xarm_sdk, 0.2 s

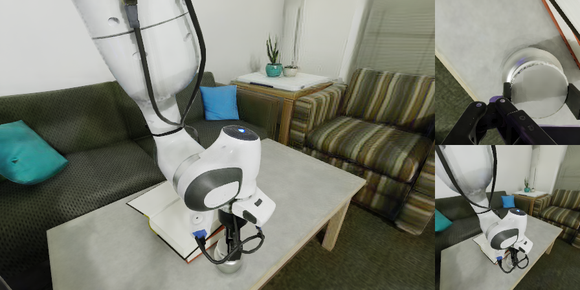R 587 -116 67, 1 7 -100, 70 71 6, 64. Camera 275 -344 574, 67 58 -46, 65 -76 -1
arm.set_servo_cartesian([586.7, -115.9, 67.1, 176.7, -2.3, 135.4])
arm.set_gripper_position(606)

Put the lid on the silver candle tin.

arm.set_servo_cartesian([593.3, -116.2, 58.9, 178.6, -5.1, 135.4])
arm.set_gripper_position(230)
